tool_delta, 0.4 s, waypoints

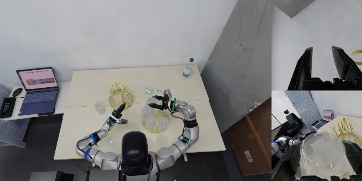R 73 793 447, -95 13 29, 32 39 86, 70. L -98 877 472, 62 -32 72, -17 84 52, 33. Camera 1128, -2 83 55, 100 3 0

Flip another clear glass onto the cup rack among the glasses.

R495541412475508468486 L438540526464459471499
